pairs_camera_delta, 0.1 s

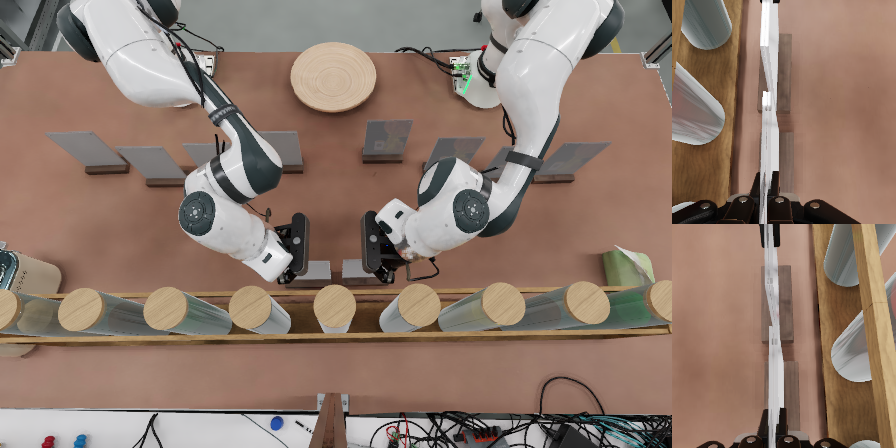R -84 95 871, 38 33 86, 0 93 -36, 7. L 83 93 878, -38 32 87, -2 -94 34, 7. Camera 1046, 0 -35 -94

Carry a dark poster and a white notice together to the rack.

R: position x=+5 y=+5 z=+16 rotation rx=+1.0 ry=-0.7 rz=-0.6 grip=-7 | L: position x=-8 y=+6 z=+9 rotation rx=-0.3 ry=+0.1 rz=+0.3 grip=-7
